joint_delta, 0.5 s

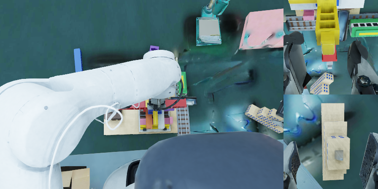R joints 25 22 -35 -104 -46 -50 21, 300 -455 168, 39 40 -83, 81 -58 10, 67. L joints -46 -95 48 -93 154 22 40, 367 -10 252, 2 -2 -100, 100 -5 2, 41. Camera 170 52 1050, 26 -2 -97, -7 -100 0

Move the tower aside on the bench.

R436440496597469488413501 L500500500500500500500501
